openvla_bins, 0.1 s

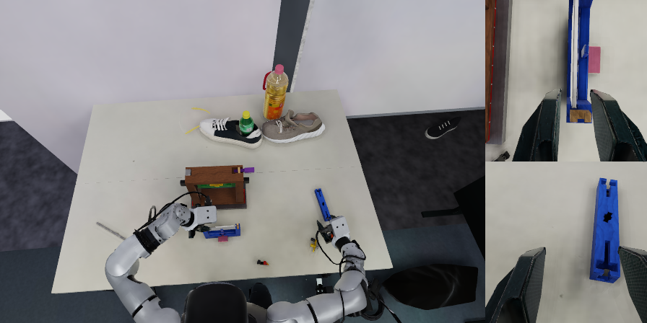R 296 210 1009, -28 -53 80, 93 -34 10, 50. L -112 209 927, 50 36 79, 9 89 -46, 21. Camera 1035, 1 -47 -88

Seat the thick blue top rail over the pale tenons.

129 129 128 127 128 131 156 128 128 128 128 128 128 66
